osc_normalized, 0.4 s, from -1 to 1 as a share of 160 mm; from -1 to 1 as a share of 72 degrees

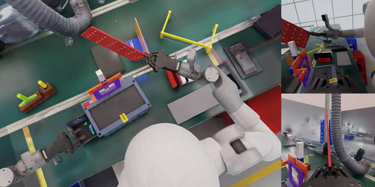R 418 -134 297, 60 76 26, 77 -64 9, 5. L 256 206 265, 12 -99 2, -99 -12 -9, 20. Camera 90 43 1037, 26 -12 -96, -42 -91 0

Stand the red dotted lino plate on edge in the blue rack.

[0.350, 0.006, -0.407, 0.022, 0.200, -0.232, 1.00, 0.000, 0.000, 0.000, 0.000, 0.000, 0.000, 0.39]
